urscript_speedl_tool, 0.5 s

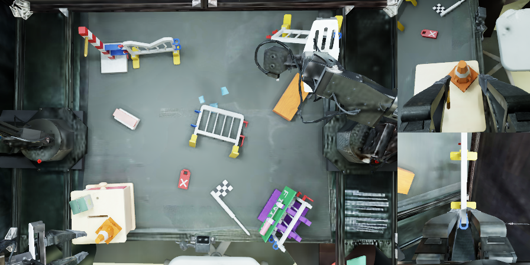R 265 624 219, 24 78 57, -7 -58 81, 7. L -298 639 -259, 77 64 3, 4 0 -100, 35. Camera 853, -3 100 2, 100 3 0

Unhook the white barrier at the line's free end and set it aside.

speedl(in_tool([-0.080, -0.006, 0.021, 0.64, 0.09, 0.00]), a=5) # right
rq_move(255) # right
speedl(in_tool([0.000, 0.000, 0.000, 0.00, 0.00, 0.00]), a=5) # left
rq_move(108) # left
